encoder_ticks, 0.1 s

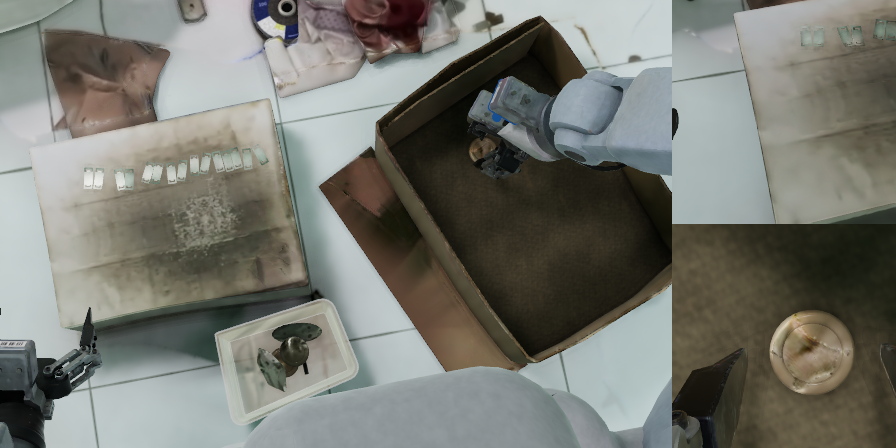R joints 6 47 -103 77 72 -12 -4, 413 -252 34, 18 23 -96, 81 -59 0, 56. L joints 128 -64 -50 -123 -26 6 11, 274 326 260, 81 -15 -56, -19 -98 0, 101. Camera 103 22 1440, 17 -3 -98, -19 -98 0
2117,2577,875,2923,2870,1906,2000,56,3500,1318,1474,652,1751,2112,2168,101

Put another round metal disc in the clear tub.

2092,2595,878,2889,2873,1920,1995,56,3500,1318,1474,652,1751,2112,2168,101
